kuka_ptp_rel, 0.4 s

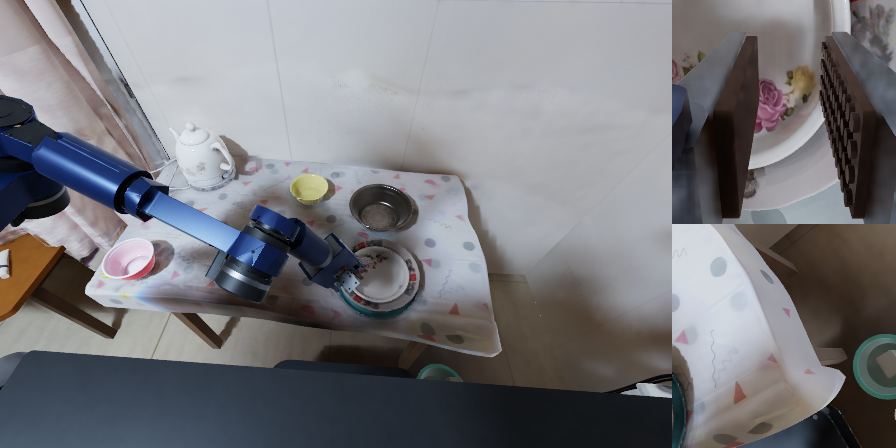R joints 98 -54 -152 -62 -145 -91, 251 -501 395, 56 6 -83, -49 -78 -39, 75. L joints 7 73 -109 -54 61 24, 333 -10 92, 27 -33 -90, -57 70 -43, 18. Torso joints 30. Base. Head 4 51. Camera 21 6 671, 62 5 -78, 7 -100 0

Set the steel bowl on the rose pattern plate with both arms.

L: PTP_REL {A1 -3.40, A2 -1.49, A3 -2.14, A4 -3.02, A5 0.48, A6 -0.80}
L: GRIP(50.3)
